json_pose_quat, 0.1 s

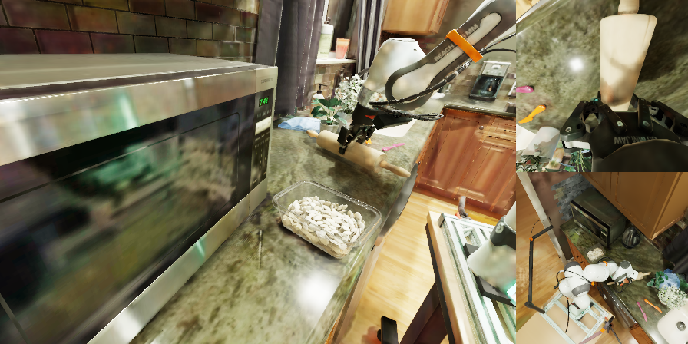R 423 -209 259, 18 -14 -97, 57 82 -1, 65. Camera 386 642 567, 35 -81 -46, -90 -43 7
{"arm": {"position": [0.423, -0.209, 0.259], "rotation": [0.105, 0.295, 0.949, -0.040], "gripper": 0.065}}

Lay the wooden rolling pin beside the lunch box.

{"arm": {"position": [0.430, -0.207, 0.282], "rotation": [0.126, 0.297, 0.946, -0.039], "gripper": 0.025}}
